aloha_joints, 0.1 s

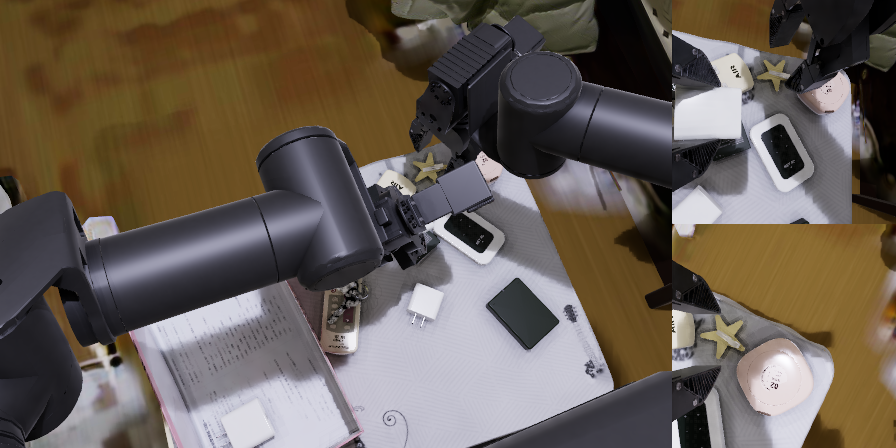R joints -51 -38 74 -85 -152 -19 -73, 463 -192 58, 2 0 -100, -89 -46 -2, 49. L joints -69 14 -97 -98 65 59 15, 381 -108 89, 25 -36 -90, -96 -16 -21, 47. Camera 159 55 905, 29 -9 -95, -29 -96 0
[-1.200, 0.250, -1.694, -1.708, 1.132, 1.032, 0.269, 0.44, -0.892, -0.662, 1.287, -1.478, -2.661, -0.333, -1.271, 0.45]

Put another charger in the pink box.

[-1.216, 0.344, -1.650, -1.854, 1.215, 1.088, 0.325, 0.27, -0.870, -0.740, 1.315, -1.595, -2.623, -0.282, -1.255, 0.50]
